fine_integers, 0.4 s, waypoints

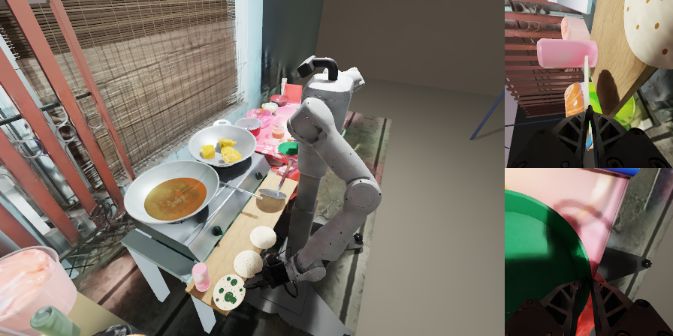R 118 -435 228, -12 -1 -99, -96 -25 12, 9. L 65 578 257, 77 59 -24, -19 -15 -97, 4. Camera -119 907 1103, 33 -71 -62, -91 -42 0
11783,-43471,22796,24187,-18688,-1345,877,6509,57816,25726,-16728,8257,-6425,351

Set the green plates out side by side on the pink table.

12221,-43468,23994,23501,-18100,-2235,0,6512,57810,25723,-16722,8256,-6428,0
